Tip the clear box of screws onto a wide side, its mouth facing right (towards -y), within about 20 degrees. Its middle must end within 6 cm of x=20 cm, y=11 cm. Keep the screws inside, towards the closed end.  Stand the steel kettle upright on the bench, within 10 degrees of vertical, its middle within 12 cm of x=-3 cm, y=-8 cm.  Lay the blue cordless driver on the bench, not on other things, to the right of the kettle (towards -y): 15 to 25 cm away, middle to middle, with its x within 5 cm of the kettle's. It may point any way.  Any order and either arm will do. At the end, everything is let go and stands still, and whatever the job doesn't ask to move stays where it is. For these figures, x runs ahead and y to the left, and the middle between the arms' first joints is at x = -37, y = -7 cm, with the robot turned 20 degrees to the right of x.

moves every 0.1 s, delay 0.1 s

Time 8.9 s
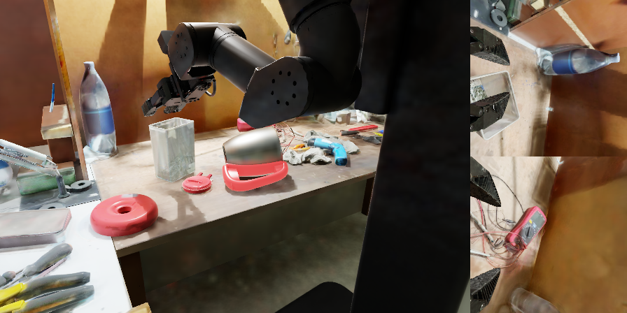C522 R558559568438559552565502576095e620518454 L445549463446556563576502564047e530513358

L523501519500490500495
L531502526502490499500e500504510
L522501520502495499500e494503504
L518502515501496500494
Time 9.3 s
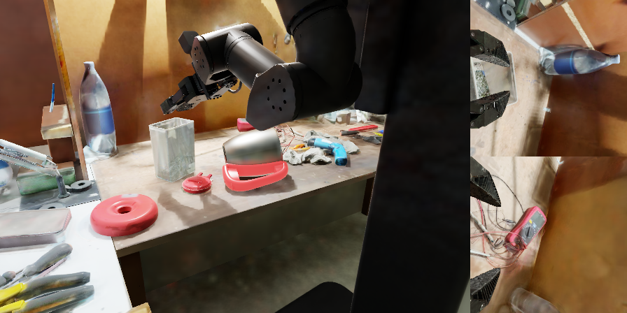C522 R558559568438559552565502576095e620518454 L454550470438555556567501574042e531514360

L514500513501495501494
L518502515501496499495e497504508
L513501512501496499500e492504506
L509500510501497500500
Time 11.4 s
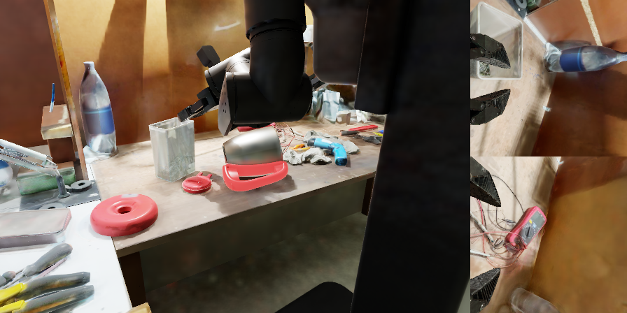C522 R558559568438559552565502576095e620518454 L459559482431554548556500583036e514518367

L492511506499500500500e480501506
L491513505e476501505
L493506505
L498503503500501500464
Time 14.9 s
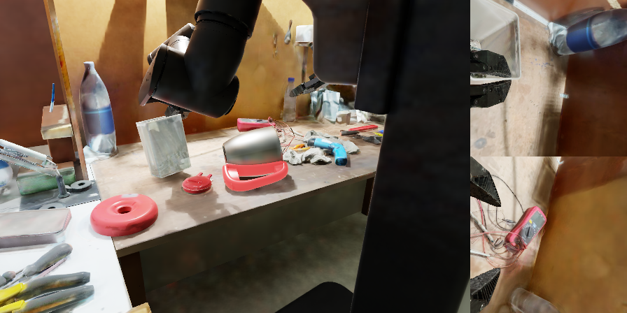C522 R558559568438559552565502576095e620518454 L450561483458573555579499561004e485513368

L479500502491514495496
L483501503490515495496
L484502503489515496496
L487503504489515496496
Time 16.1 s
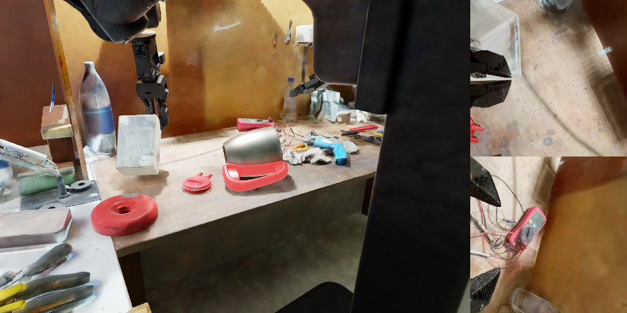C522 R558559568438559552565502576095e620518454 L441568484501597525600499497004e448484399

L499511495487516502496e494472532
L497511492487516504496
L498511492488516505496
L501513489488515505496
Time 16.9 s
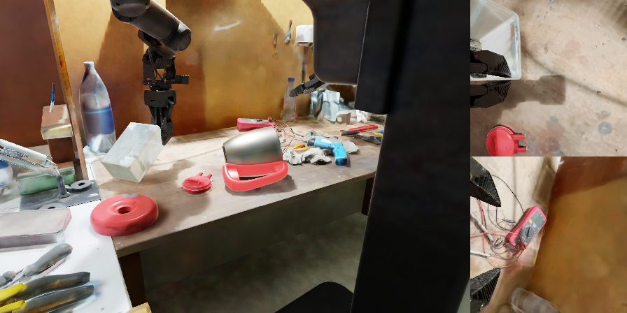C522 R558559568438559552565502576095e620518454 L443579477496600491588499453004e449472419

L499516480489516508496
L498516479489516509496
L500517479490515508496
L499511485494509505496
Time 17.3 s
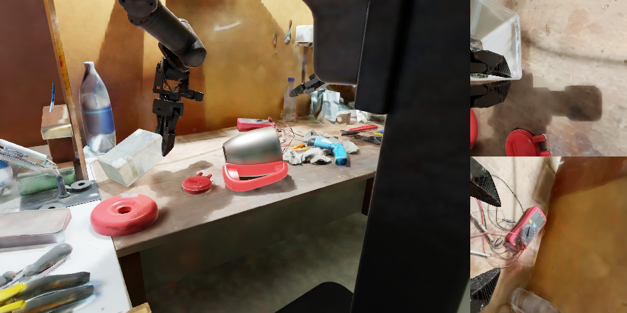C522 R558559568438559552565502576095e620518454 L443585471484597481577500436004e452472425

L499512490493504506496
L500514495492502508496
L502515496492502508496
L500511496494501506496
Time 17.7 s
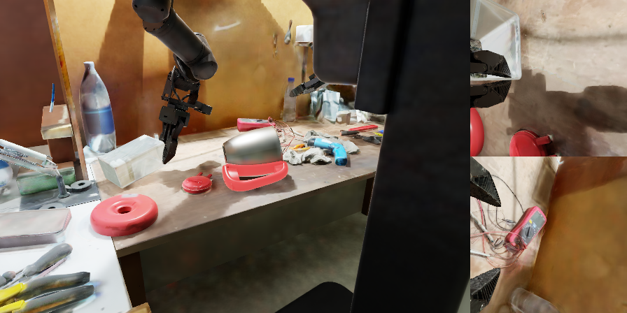C522 R558559568438559552565502576095e620518454 L444590468473592473570500429004e459476432

L499509496495500505496
L498508497496499504496
L498507497496499504496
L498506497496499504496
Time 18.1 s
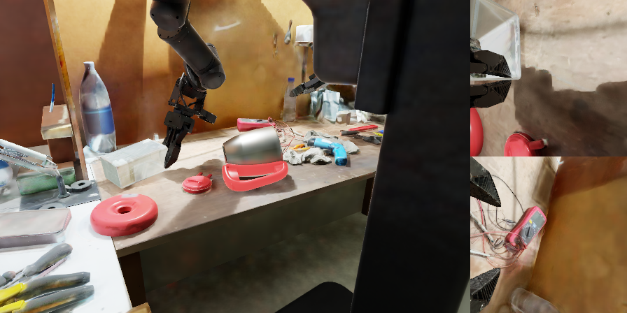C522 R558559568438559552565502576095e620518454 L445594468467589468570500428004e466480437

L499506497496500504496
L499506497496500504496
L498505498497500503496
L498503498499499502525
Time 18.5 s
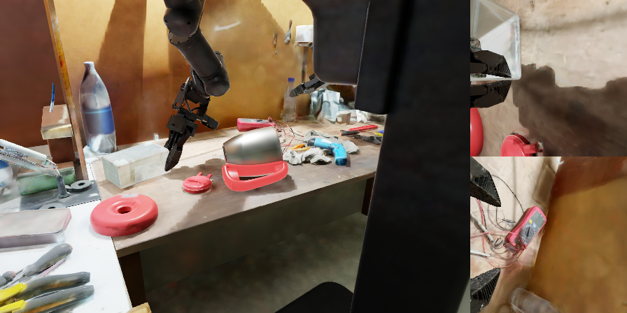C522 R558559568438559552565502576095e620518454 L445596468464586464570499428004e472483440

L499503498500500501525
L500502497500500500521
L499500499500500500508
L499500498
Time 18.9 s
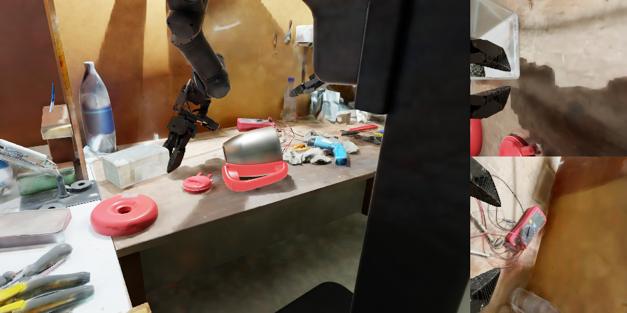C522 R558559568438559552565502576095e620518454 L445596468463585463570500428027e474484441

hold
hold
L498499499
L498499499
L498499499
L499500499
L499500498
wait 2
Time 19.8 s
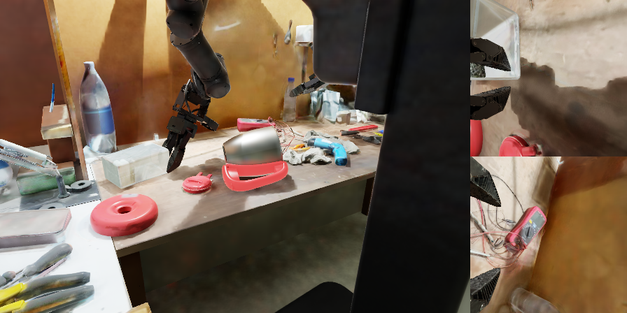C522 R558559568438559552565502576095e620518454 L444596468463585463570500428028e474483441

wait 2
L508485507
L516470516
L520462523
L521463522
L522471510504503496500
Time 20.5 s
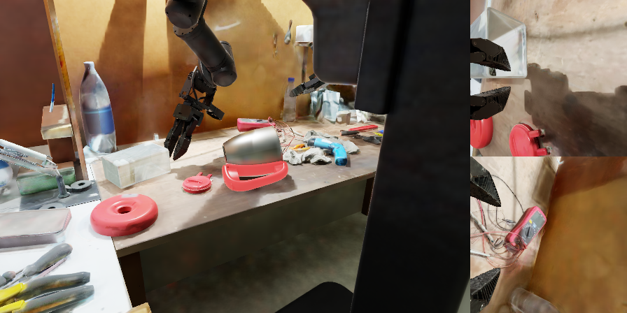C522 R558559568438559552565502576095e620518454 L450585472463585462570499429028e472477443

L523478501507506492500e465484481
L522485486509507488500
L525491480511508486500
L525493475511508485500
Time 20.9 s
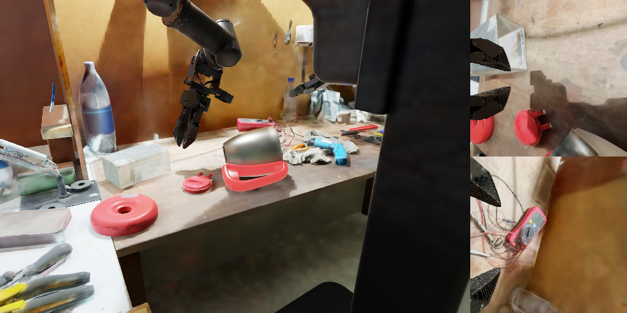C522 R558559568438559552565502576095e620518454 L458578471470592475564500423028e460472435

L526493475511508485500
L526494475512509485500
L525495475512509486500
L524496474511509486500e478487444
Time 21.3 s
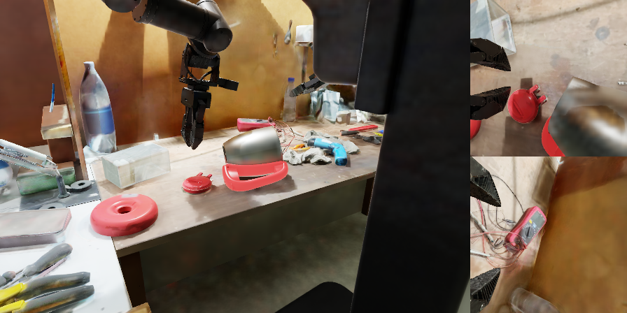C522 R558559568438559552565502576095e620518454 L468575462487599494554502416028e445470412

L524497475511509486500e483484444
L521498473510508487500
L521500473510508487500
L522502472511508486500
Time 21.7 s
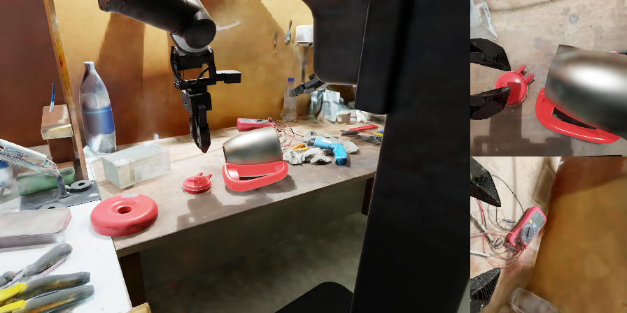C522 R558559568438559552565502576095e620518454 L478574453507599511543507410028e439465389

L521503471510508486500
L521505469509508487500
L521507471510508487500
L520508470510507487500
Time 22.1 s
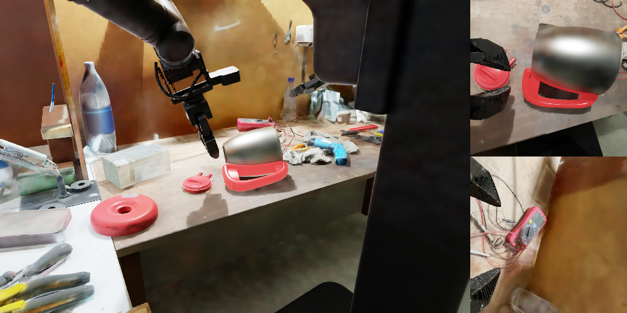C522 R558559568438559552565502576095e620518454 L486574445526594524534514407028e440461369

L518509469509507487500
L519510474509508487500
L517512479509508488500
L510509487505504493500
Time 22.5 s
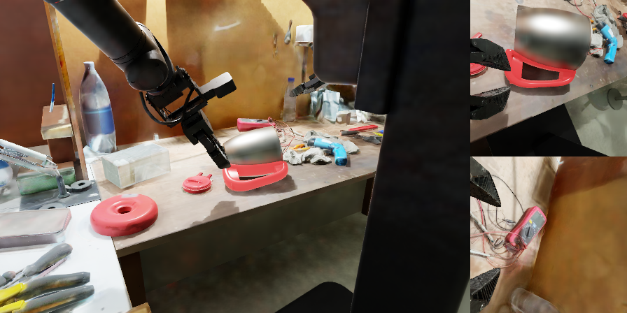C522 R558559568438559552565502576095e620518454 L495576435546582534527524407028e443459358

L510510492504504493500
L514508498507506491500
L511512496506506492500e500518515
L509510497504505494500e501517512
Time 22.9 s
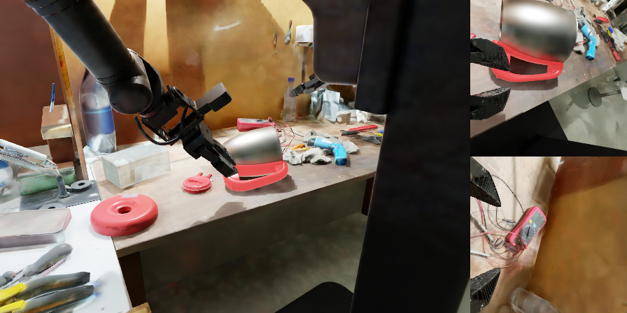C522 R558559568438559552565502576095e620518454 L501579432560570538523531408028e442464363

L508508500504503495500
L507506501503503496500
L505506500502503497500
L505505501503502497500
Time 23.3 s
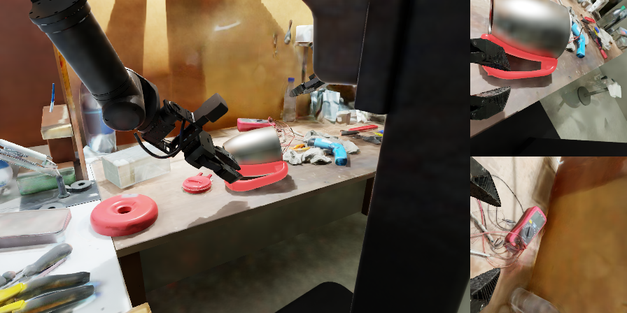C522 R558559568438559552565502576095e620518454 L504582432567564539521535408028e443469368

L505504501503502497500
L505504500502502497500
L504504501502502498500
L502503500
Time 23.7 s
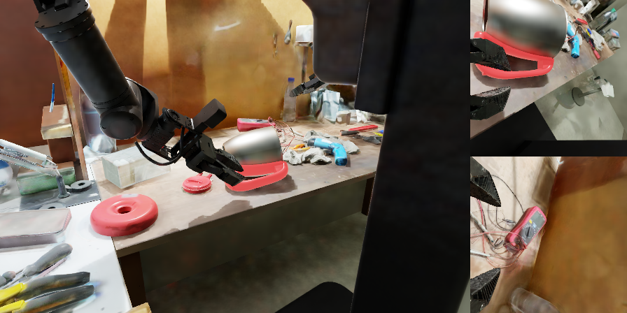C522 R558559568438559552565502576095e620518454 L506583433570559540520537409028e443473371

hold
hold
hold
L509506510500499501500
L518513520500497501500
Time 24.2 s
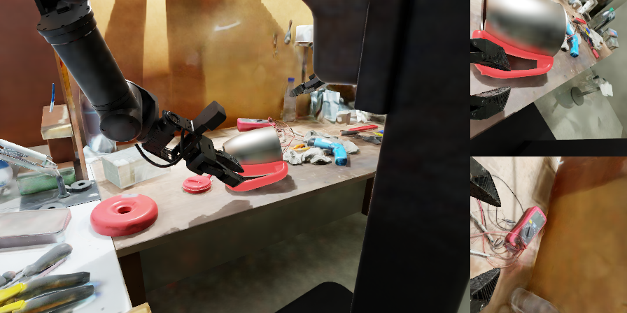C522 R558559568438559552565502576095e620518454 L507585433570559540520538409028e443474373

L519509517
L516510510
L515513509
L518515510
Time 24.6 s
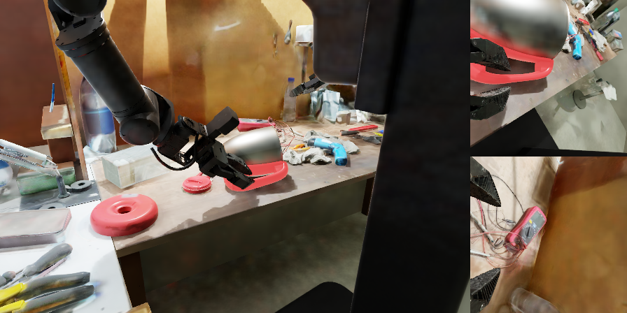C522 R558559568438559552565502576095e620518454 L513589439569559542521538410028e444478377

L517515509
L510509506
L503503502499499501472e502504498
L499501501499499501472e501501495
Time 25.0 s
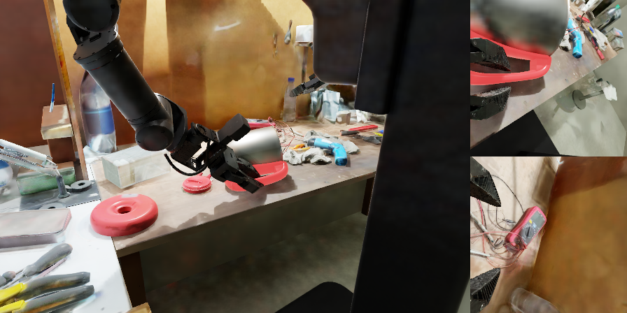C522 R558559568438559552565502576095e620518454 L519593442569559541521538410024e446483381

L500500500500500500480
L501500499500500500485
L501500499500500500485
L501499499500500500485
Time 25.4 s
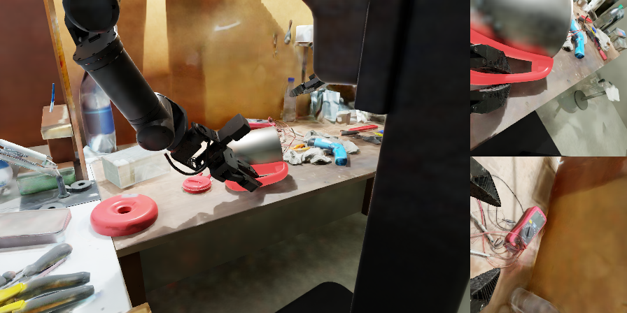C522 R558559568438559552565502576095e620518454 L518594443568560542522538410016e446483380

L501490499
L501482499
L501475502
L502473505
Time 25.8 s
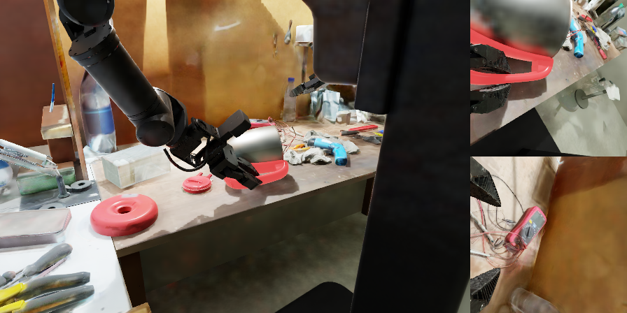C522 R558559568438559552565502576095e620518454 L518591441568561541521537410016e445481378

L502481505
L501490505
L501495504
L501496503
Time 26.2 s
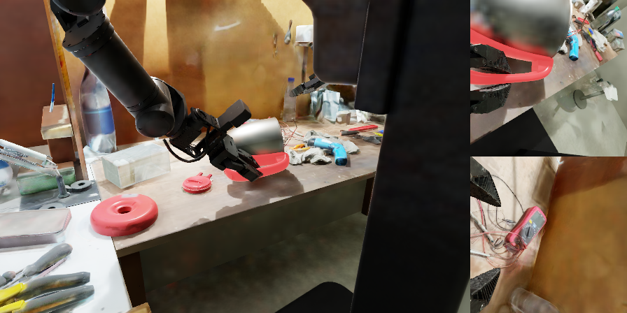C522 R558559568438559552565502576095e620518454 L518586441568561541521537410016e444477375

L501496503
L501496503
L501496503
L501496503
L502496503
L502497503
L501498502
hold
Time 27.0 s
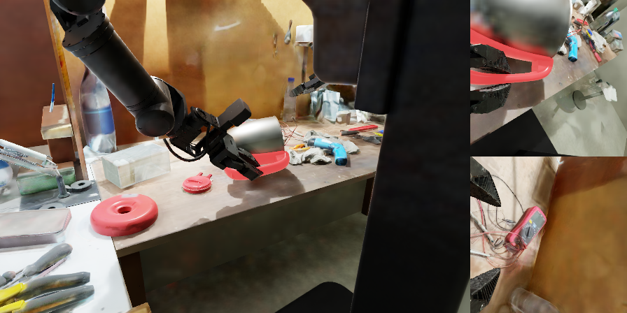C522 R558559568438559552565502576095e620518454 L518585442568560541521538410016e444477375

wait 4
L490501505501501507490
L479502509502502515490
L474497513503503519490
L475492514503503519490
L476488515504503518490
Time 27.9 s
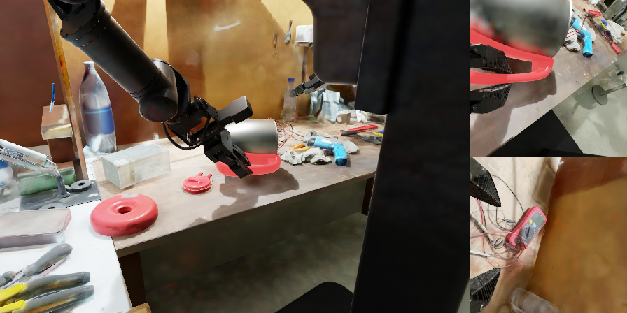C522 R558559568438559552565502576095e620518454 L510585445555573541510543410016e443473372

L476487515504503518490
L476488514503503519490
L476488515503503519490
L477489514504503519490
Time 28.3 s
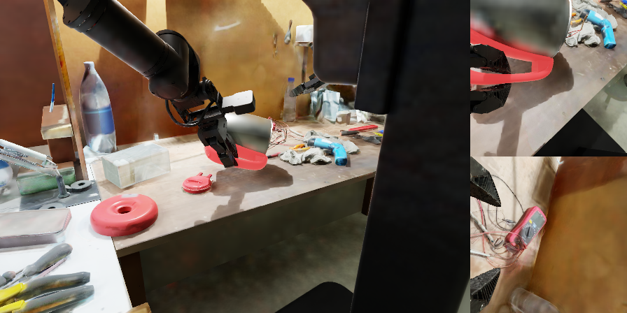C522 R558559568438559552565502576095e620518454 L500581450536584541493546412016e442468370

L477490513503502519490e502503498
L478492512503502518490e502506501
L479492514503502518490
L480494513503503518490
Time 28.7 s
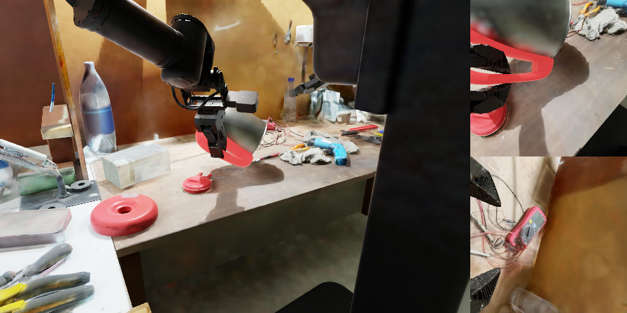C522 R558559568438559552565502576095e620518454 L490577456513589544477546414016e442469370

L481494513503503518490
L480495513503503519490
L481495513503503519490
L481497513503502519490
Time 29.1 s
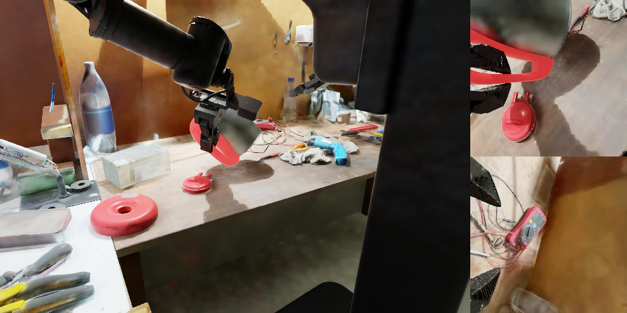C522 R558559568438559552565502576095e620518454 L482575461492588547461540417016e442473376

L479498513503502519490
L481498513503503519490e507517514
L481499512503503519490e508518513
L482499513504502519490
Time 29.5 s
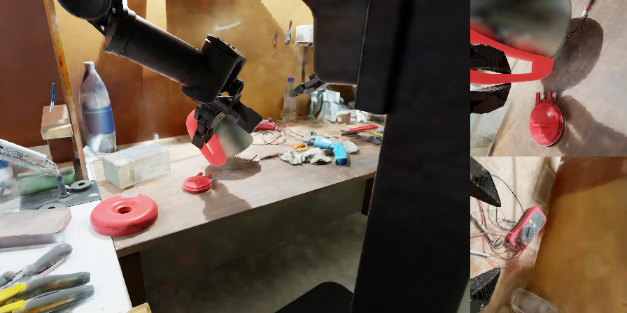C522 R558559568438559552565502576095e620518454 L474574466470581550447530421016e444479383

L483499513504502519490
L485501512503502518490
L485502512503502518490
L491501508502501511490
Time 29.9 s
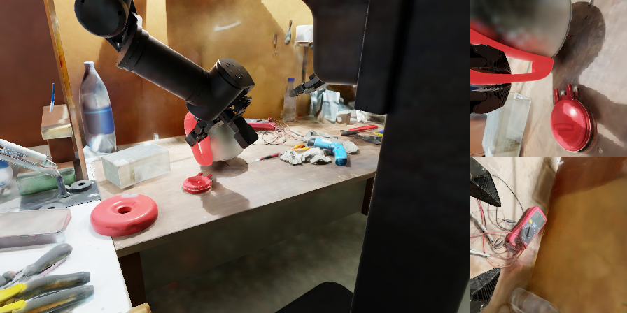C522 R558559568438559552565502576095e620518454 L467573470452568555438517424016e447485390

L494504506502501508490
L493505506502501509490
L495506504502501506490
L497506502
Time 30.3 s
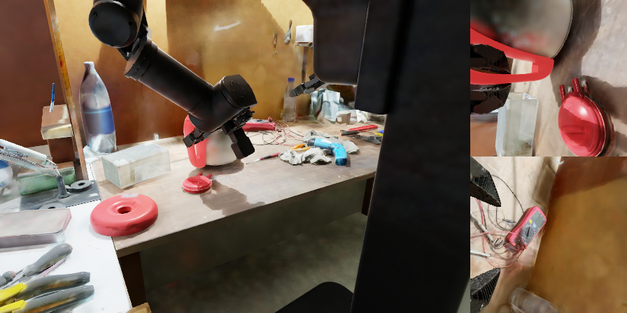C522 R558559568438559552565502576095e620518454 L465575473445561557434510425016e450489394

L498505501
L499505501
L499505501
L499504502
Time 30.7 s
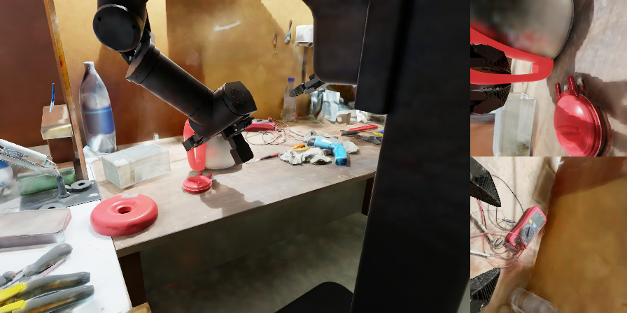C522 R558559568438559552565502576095e620518454 L464578473444560557434510426016e451491394

L498504502
L499504501
L500503499500499501514
L500503497500500501514
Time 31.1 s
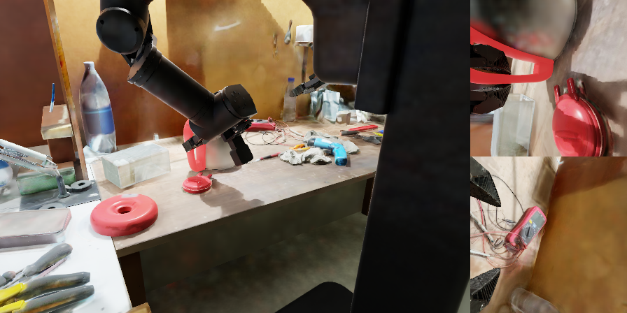C522 R558559568438559552565502576095e620518454 L464579474444559558434511426017e452492395

L500503497500500500512e501503495
L498503496499500500505
L498502496
L498502497
